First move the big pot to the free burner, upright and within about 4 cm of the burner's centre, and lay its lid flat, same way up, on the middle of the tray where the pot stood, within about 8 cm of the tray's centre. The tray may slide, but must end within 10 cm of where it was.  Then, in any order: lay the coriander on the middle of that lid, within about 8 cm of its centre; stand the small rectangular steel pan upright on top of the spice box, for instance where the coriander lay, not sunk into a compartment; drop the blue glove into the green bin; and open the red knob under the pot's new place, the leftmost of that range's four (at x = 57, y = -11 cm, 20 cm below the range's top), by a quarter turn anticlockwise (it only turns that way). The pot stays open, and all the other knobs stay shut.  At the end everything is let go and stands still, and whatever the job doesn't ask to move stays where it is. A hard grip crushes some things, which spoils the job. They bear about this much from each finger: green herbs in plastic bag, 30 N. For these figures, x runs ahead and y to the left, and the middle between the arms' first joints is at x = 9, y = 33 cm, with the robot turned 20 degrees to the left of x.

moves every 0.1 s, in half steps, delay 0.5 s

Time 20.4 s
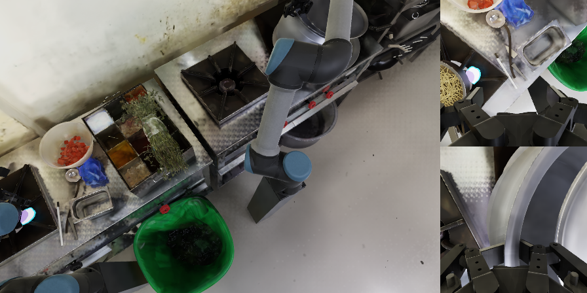C567 R588733513500600500597500523000 L330726294502600502597499477085

R475532491
R477534491
R479534492
R481534492
R491530496
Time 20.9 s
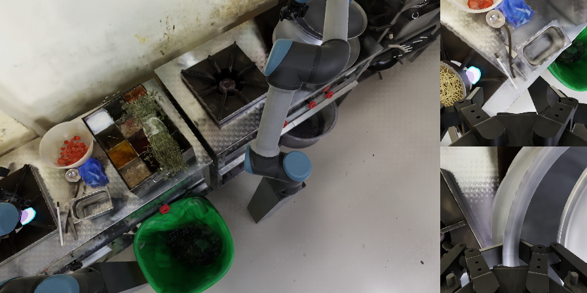C567 R584738512500600500597500523000 L330726294502600502597499477085

R500528498
R514524501
R522522503
R530524504
R534524505
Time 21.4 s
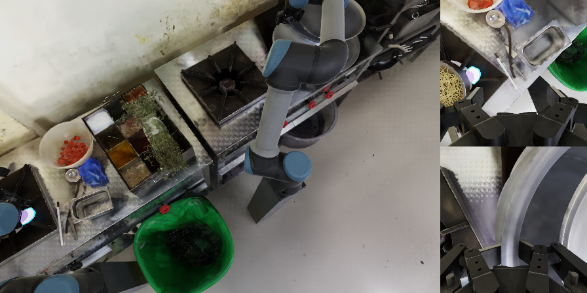C567 R581743511500600499597500523000 L330726294502600502597499477085

R530522504
R530522502
R528520502
R528520502
R522518501
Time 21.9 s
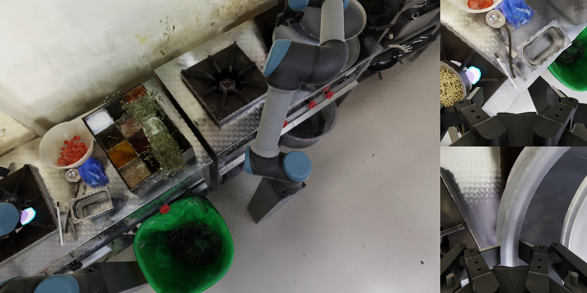C567 R583745512500600500597500523000 L330726294502600502597499477085

R522518501
R520518500
R520520500
R520520500
R518518500
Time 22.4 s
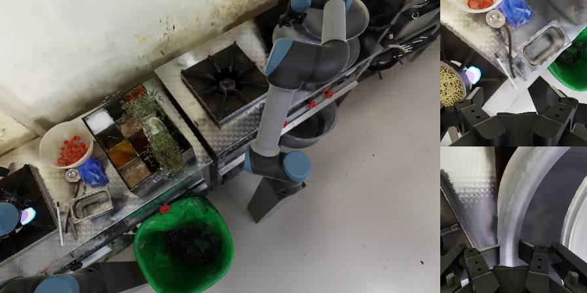C567 R586747513500600500597500523000 L330726294502600502597499477085

R516518499
R515518499
R515518499
R513518499
R513518499
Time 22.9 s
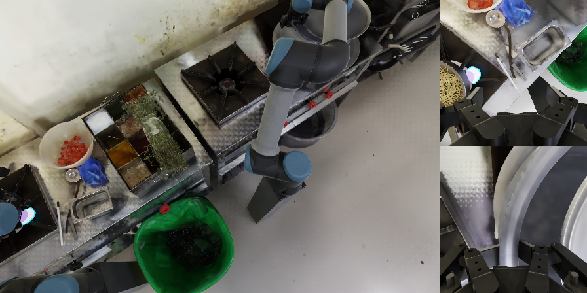C567 R588749513500600500597500523000 L330726294502600502597499477085

R513518499
R511518498
R511516498
R509514498
R509512498498500500540
